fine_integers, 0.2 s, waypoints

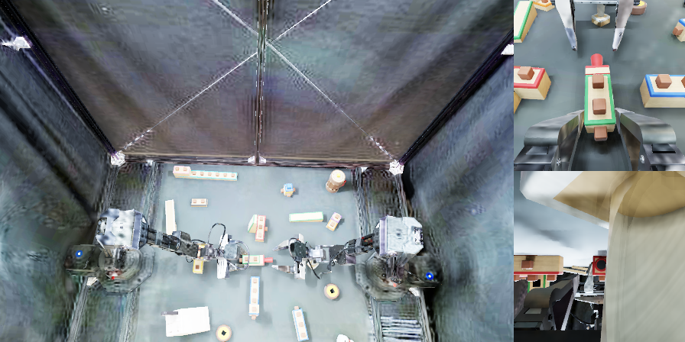R 28 -84 43, 1 90 -43, -100 1 0, 52. L 22 30 17, 0 -82 -57, -100 0 0, 31. Camera -220 6 1246, 44 0 -90, 3 -100 2
2836,-8356,4305,-15183,15387,9583,5213,2172,3046,1706,16370,-16405,8575,3076

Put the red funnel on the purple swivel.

2685,-6626,3844,-15139,15225,9676,5124,2171,3049,1712,16363,-16405,8578,0
